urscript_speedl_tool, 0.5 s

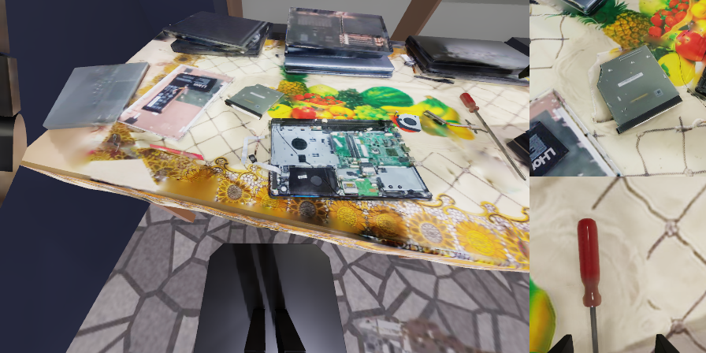R 657 183 391, 10 94 33, 96 0 -28, 43. L -189 49 399, 67 65 37, 49 -1 -87, 99. Base. Camera 295, 0 87 50, 100 0 0

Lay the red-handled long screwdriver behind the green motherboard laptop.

speedl(in_tool([0.000, 0.000, 0.000, 0.00, 0.00, 0.00]), a=5) # right
rq_move(143) # right
speedl(in_tool([0.000, 0.000, 0.000, 0.00, 0.00, 0.00]), a=5) # left
rq_move(3) # left
set_base([0.025, -0.010, 0.044])
